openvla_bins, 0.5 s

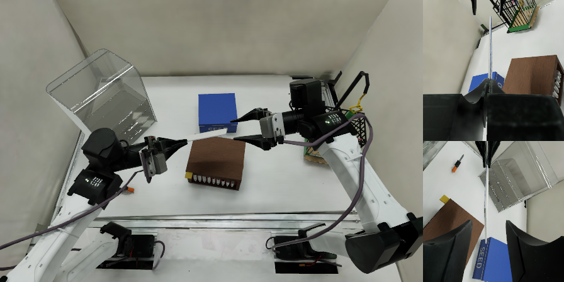R 67 -29 625, -98 18 12, -20 -97 -17, 44. L -79 5 633, 96 -22 18, 20 97 15, 2. Camera 882, -1 -50 -87

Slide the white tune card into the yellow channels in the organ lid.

110 133 129 127 127 127 127 128 128 128 128 128 128 0
